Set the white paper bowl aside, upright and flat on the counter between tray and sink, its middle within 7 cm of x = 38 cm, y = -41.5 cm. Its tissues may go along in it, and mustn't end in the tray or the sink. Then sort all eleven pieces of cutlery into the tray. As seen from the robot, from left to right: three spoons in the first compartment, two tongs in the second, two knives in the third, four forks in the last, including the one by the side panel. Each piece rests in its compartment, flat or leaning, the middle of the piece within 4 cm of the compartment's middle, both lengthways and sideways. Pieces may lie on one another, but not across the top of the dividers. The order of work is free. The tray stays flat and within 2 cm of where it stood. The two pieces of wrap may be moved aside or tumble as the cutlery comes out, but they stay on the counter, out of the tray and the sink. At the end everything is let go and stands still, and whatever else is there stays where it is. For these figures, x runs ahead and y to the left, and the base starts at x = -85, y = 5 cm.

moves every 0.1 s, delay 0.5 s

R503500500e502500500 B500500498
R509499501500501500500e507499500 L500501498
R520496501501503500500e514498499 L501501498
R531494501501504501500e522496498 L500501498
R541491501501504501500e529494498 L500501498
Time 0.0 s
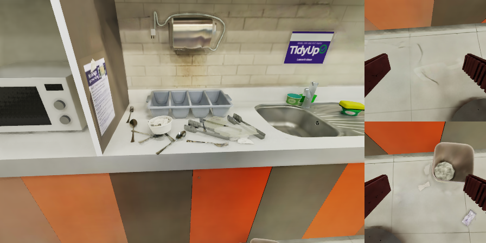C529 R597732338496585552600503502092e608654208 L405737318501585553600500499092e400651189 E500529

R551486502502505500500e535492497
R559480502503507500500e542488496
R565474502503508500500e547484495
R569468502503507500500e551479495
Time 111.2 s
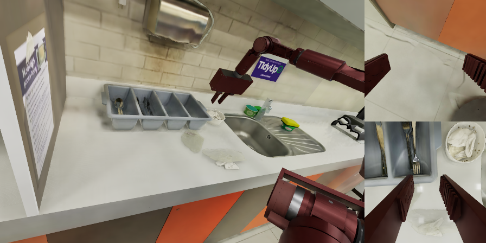C530 R566576441490594531594499533031e632497349 L377735224462585537570500572092e467648131 E451540

done
